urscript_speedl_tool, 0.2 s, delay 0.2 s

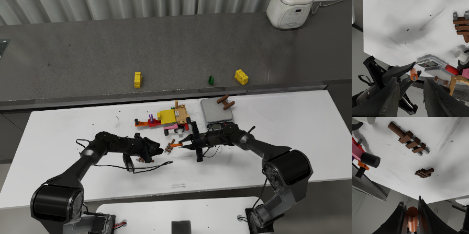R 10 818 380, -83 56 10, 17 40 -90, 11. L -81 780 345, 81 57 15, -41 37 83, 25. Camera 933, -1 85 53, 100 2 0

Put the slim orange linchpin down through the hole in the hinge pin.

speedl(in_tool([0.018, -0.079, -0.030, 0.09, 0.01, -0.59]), a=5) # right
rq_move(255) # right
speedl(in_tool([-0.023, 0.007, -0.004, -0.08, 0.15, 0.58]), a=5) # left
rq_move(127) # left
